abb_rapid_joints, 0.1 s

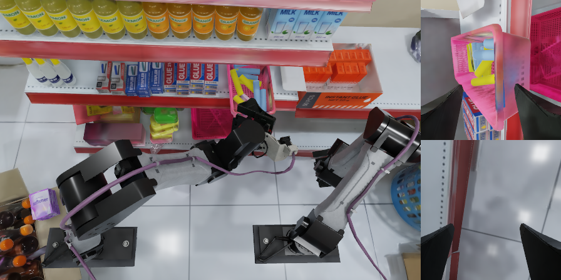R joints -34 146 37 52 18 46, 256 -477 222, 25 -54 -80, -97 -14 -21, 80. L joints -61 115 64 29 -21 66, 336 -151 535, 73 -58 -36, -43 1 -90, 62. Camera 9 -3 1184, 35 -5 -94, -2 -100 4
T_ROB_R: MoveAbsJ [-34.0,146.4,37.5,51.8,17.7,46.1], vmax, fine, tool0;
T_ROB_R: g_MoveTo 79.7;
T_ROB_L: MoveAbsJ [-61.1,115.1,63.8,28.9,-21.1,66.4], vmax, fine, tool0;
T_ROB_L: g_MoveTo 61.8;

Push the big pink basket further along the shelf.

T_ROB_R: g_MoveTo 80.3;
T_ROB_L: MoveAbsJ [-57.1,119.6,69.8,27.8,-17.4,68.5], vmax, fine, tool0;
T_ROB_L: g_MoveTo 62.2;
